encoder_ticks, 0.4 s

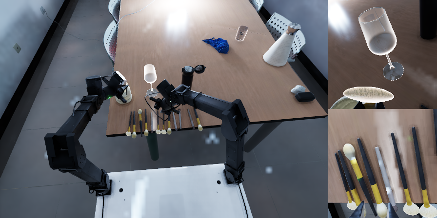R joints 40 109 89 -41 -6 65, 346 20 116, 28 39 -88, -31 -83 -46, 22. L joints -4 88 67 -6 35 38, 440 183 226, 69 -61 -38, -72 -62 -31, 8. Camera -179 22 881, 57 -3 -82, -8 -100 -2
2508,3289,3060,1584,1979,2786,22,2007,3053,2806,1984,2444,2477,8

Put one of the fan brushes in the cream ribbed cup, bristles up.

2541,3308,3065,1545,2075,2730,23,2020,3145,2989,1822,2376,2412,0
